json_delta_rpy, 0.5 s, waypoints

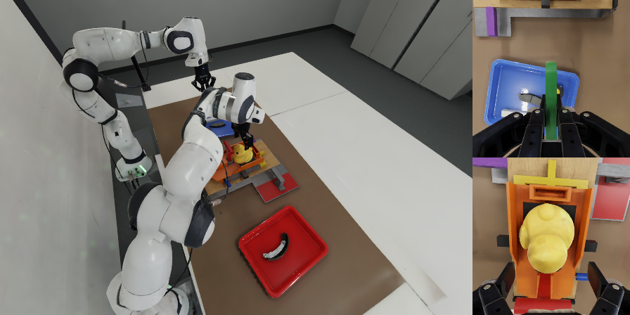R 533 24 254, -2 0 -100, 9 -100 0, 88. L 488 361 327, 0 -21 -98, -100 -2 1, 13. Camera 245 -528 951, 26 55 -79, 90 -43 0

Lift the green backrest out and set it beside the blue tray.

{"right": {"position": {"x": 0.1, "y": 6.0, "z": -4.2}, "rotation": {"roll": 0.2, "pitch": -0.8, "yaw": 0.4}}, "left": {"position": {"x": -27.8, "y": 59.7, "z": 0.5}, "rotation": {"roll": -1.9, "pitch": -0.5, "yaw": 0.2}, "grip": 0.00}}
